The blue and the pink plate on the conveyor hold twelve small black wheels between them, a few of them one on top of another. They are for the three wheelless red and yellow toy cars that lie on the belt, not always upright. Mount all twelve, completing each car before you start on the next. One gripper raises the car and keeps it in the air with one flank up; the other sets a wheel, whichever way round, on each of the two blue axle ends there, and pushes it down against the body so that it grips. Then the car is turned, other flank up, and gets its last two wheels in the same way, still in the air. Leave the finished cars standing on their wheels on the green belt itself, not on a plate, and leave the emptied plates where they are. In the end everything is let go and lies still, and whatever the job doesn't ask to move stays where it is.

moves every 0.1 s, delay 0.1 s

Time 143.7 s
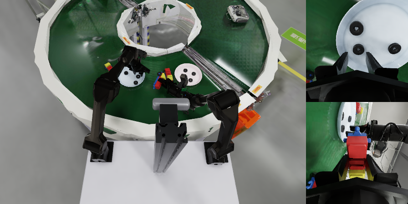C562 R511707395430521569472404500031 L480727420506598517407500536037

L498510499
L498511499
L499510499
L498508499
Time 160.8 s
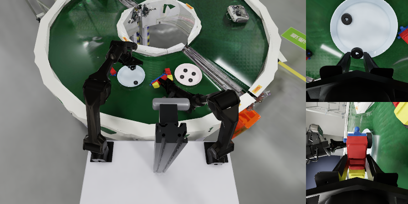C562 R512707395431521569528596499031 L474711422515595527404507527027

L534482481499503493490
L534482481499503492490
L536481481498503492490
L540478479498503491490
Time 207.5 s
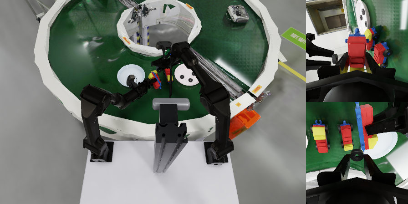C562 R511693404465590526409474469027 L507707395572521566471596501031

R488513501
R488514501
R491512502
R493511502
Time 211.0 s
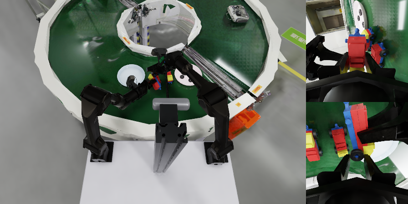C562 R505703404464588530409472470027 L506709395571523566470595499031

R501508497 L501494501
R503500498 L501494500
R504493500 L502494500
R504493499 L502495500
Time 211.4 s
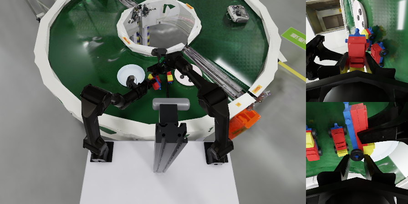C562 R505702404464588530409473470027 L506708395571522566471596500031

R503496499 L501497500
R502500499
R502502499 L500502500
R503502499 L500503500
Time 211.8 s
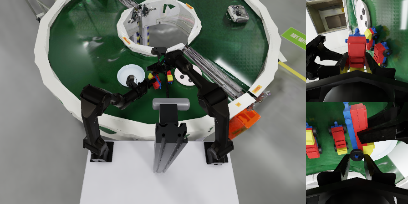C562 R505701404464588530409473470027 L507707395572520567472596501031

R503502499 L500503500
R502502499 L500503500
R502502499 L500503500
R501502499 L499503501
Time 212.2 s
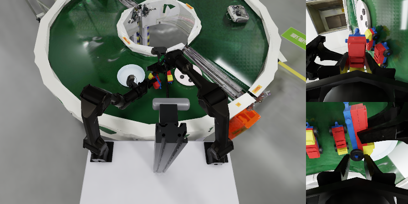C562 R505701404465589530408474470027 L507707395572520566472596501031

R501502500 L499502501
L499502501
L499502501
hold
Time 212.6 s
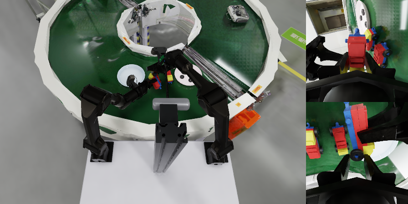C562 R505701404465589529408474470027 L507707395572521566471596501031

hold
R500500500500500500517
R500500500500500500517
R500500500500500500511
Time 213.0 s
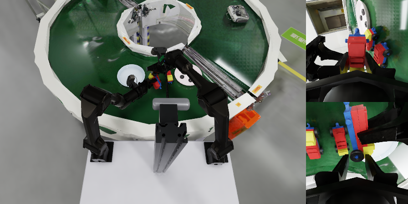C562 R505702403465589529408474470041 L507707395572521566471596501031

hold
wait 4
R503488501
R507476501
R512468502
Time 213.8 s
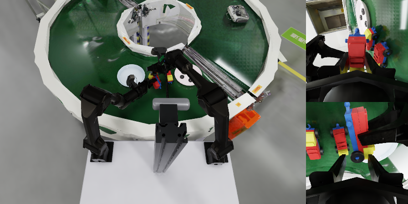C562 R505700403465590528408474469042 L507707395572521566471596501031

R518464504
R529472508
R538479511
R542491512501501499500
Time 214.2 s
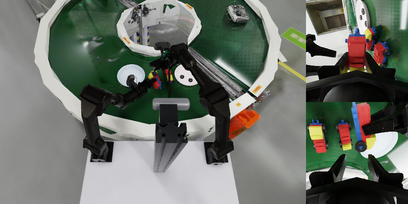C562 R514692406466590529408475470042 L507707395572521566471596501031

R543502510499502497500
R540509507498502496500
R539515505497502495500
R539517505497502494500
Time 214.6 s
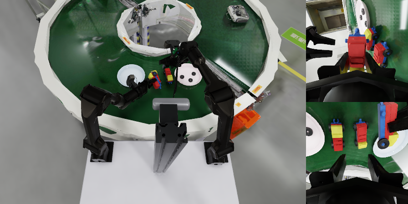C562 R527697408471592526406478473042 L507707395572521566471596501031

R540520505498503493500
R530514504499502494500
R531515505499502494500
R533517506499502494500
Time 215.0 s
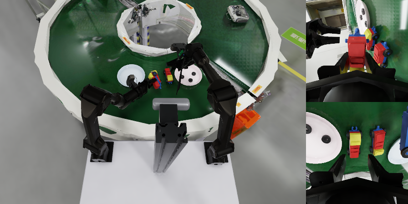C562 R535702409477594525404483476042 L507707395572521566471596501031

R539522507498503493500
R532519506498502494500
R532521506497502494500
R534524505496502493500
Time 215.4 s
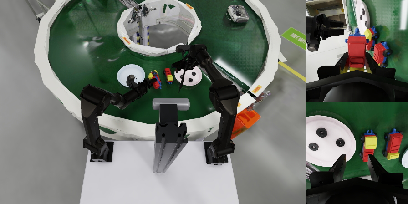C562 R545707411483596524403488479042 L507707395572521566471596501031

R540528505496503492500
R533523504496502493500
R533524504496502493500
R532525503496502492500
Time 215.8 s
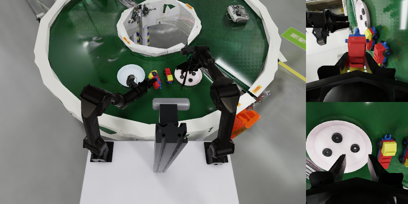C562 R554714413490597520402493482042 L507707395572521566471596501031

R533526503497503492500
R526520501497502494500
R519520499497501496500
R514520498498501497500
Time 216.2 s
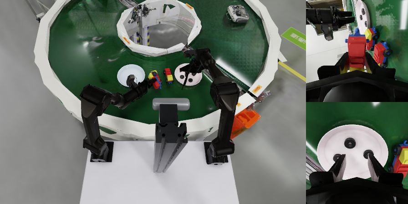C562 R561722414495598519401498485042 L507707395572521566471596501031

R512520497
R511519497
R510514497
R509508497
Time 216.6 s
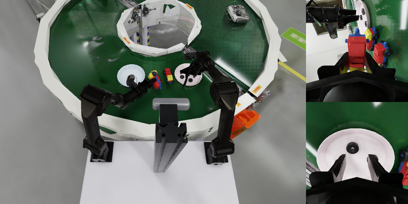C562 R562726414496598519401499485042 L507707395572521566471596501031

R509505497
R508503496
R508503496
R508503496
R508503496
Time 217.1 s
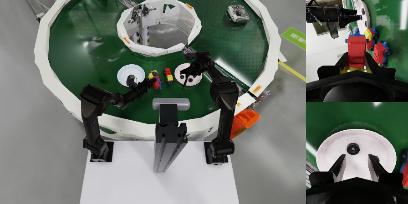C562 R563727414496598519401499485042 L507707395572521566471596501031

R507506497
R504508497
R502509498
R501510499
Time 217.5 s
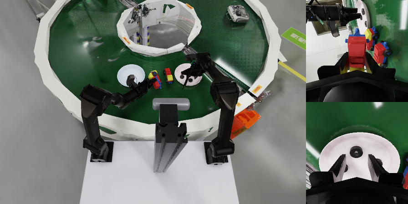C562 R564729413497598517401500485042 L507707395572521566471596501031

R501510500
R501508500
R501505500
R500502500
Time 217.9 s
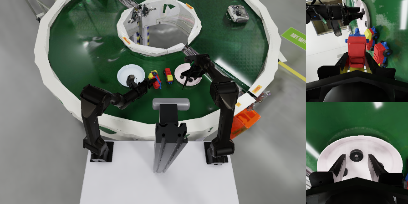C562 R564731413497598517401500485042 L507707395572521566471596501031

hold
hold
R501501499500500500474
R500501499500500500474
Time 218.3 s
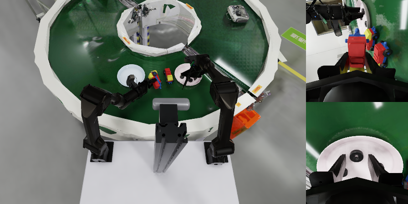C562 R564731413497598517401500485031 L507707395572521566471596501031

R500500500500500500486
R500499500500500500491
R500499500500500500491
R500499500500500500491
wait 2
R499486500
R499472499
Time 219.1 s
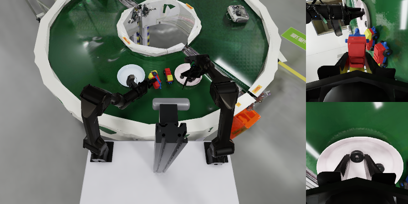C562 R564731413497599517401500485027 L507707395572521566471596501031

R490461494501495502490
R480454489502491505490
R470458484503487507490
R463465480503485509490
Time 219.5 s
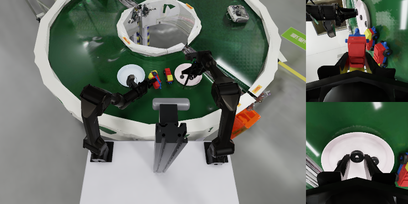C562 R562720411494598518402498478027 L507707395572521566471596501031

R461472478502484509490
R460476476501484509490
R460476476501484509490
R461477476501485509490
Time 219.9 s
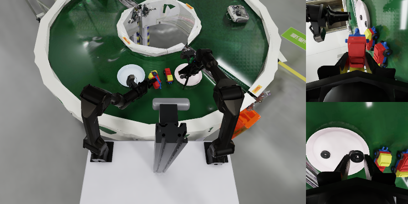C562 R551712406483597519408492462027 L507707395572521566471596501031

R460476476501484509490
R459476475501484510490
R460477475501484510490
R458478475501484510490
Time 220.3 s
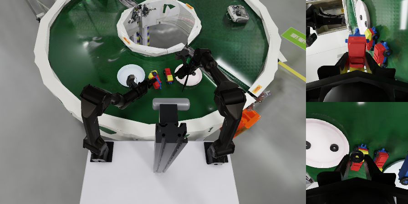C562 R541704400473594518417487446027 L507707395572521566471596501031

R457478474500483511490
R461482477500485510490
R460485479499490508490
R460489482499494506490
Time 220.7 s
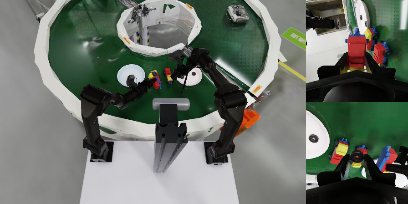C562 R530700394464592515428483433027 L507707395572521566471596501031

R462490483499497505490
R466490486499499505490
R474490491499501505490
R478494494499501504490
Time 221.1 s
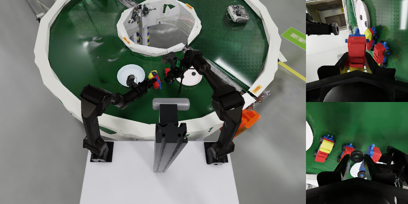C562 R522699390463592513430481431027 L507707395572521566471596501031

R480497497500501504490
R481498497500501504490
R481500498500501504490
R483502497499501504490
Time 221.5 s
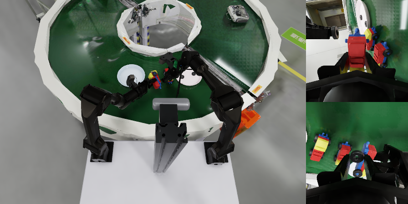C562 R519699389462592514430481431027 L507707395572521566471596501031

R483504497499501503490
R483505497499501503490
R486505497498501503490
R489505497498501503490
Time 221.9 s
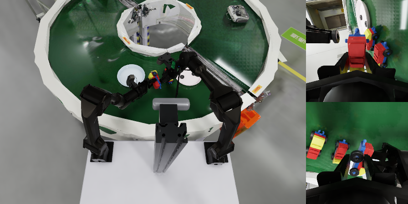C562 R517699389462591515431482430027 L507707395572521566471596501031

R490504498498501503490
R491503498498502503490
R491502498498501503490
R491502498498501503490
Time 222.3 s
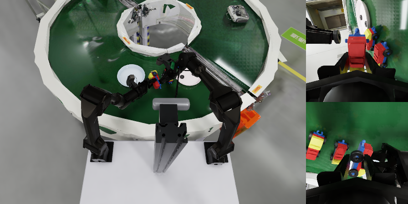C562 R517700389462591515430482431027 L507707395572521566471596501031

R492502498498501502490
R493501499
R496500499
R498498500
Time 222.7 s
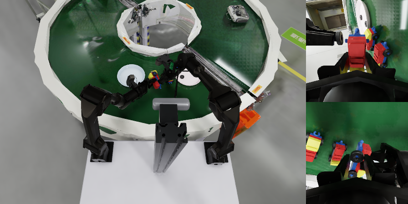C562 R515701388461591513430479432027 L507707395572521566471596501031

R499497501
R499497501
R499497501
hold
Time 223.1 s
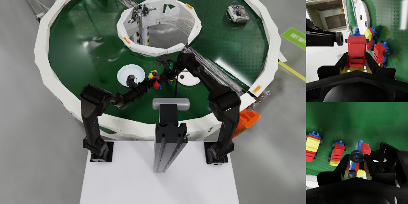C562 R515700388460591513430479432027 L507707395572521566471596501031

hold
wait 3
R499501499
R498502498
R498503498
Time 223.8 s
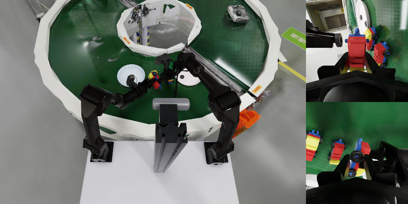C562 R514700388460591513430479432027 L507707395572521566471596501031

R499504499
R499505500
R500506500
R500507500
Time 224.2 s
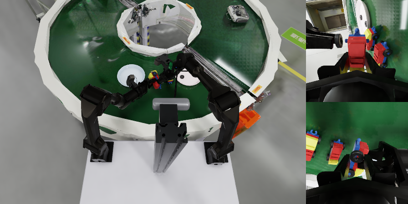C562 R513700388460591513430479432027 L507707395572521566471596501031

R500507500
R500508499
R500508499
R501508499
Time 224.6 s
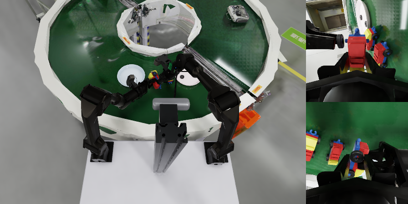C562 R513701388460591514430479432027 L507707395572521566471596501031

R501508499
R501509499
R500510499
R499511499
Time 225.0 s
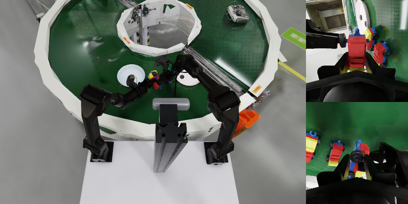C562 R513702388460591514429479432027 L507707395572521566471596501031

R499513498
R498515497499499500490
R498517497
R499515497
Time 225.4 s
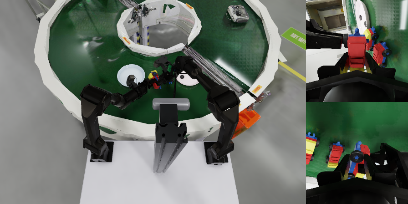C562 R512705388460590514429479432027 L507708395572522566471596500031

R499515497 L501497500
R499513497 L501495501
R500512497 L501494501
R501503498 L502494500
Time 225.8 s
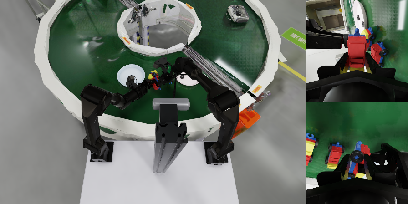C562 R512706388459590515430479432027 L506709395571523566470595499031

R502496499 L502494500
R502496499 L502494500
R503498499 L501496500
R502501499
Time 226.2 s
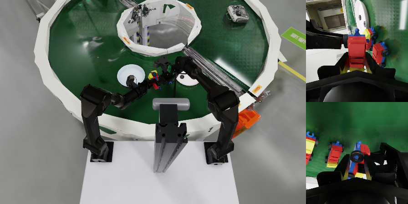C562 R512704388459590514430479431027 L507707395572521567471596501031

R502503499
R501503498
R501503498
R501503498
R501503498
R501502498
R501502498
R501502499
R501502499
R500502499
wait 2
R501501500499500500517
R501501500499500500517
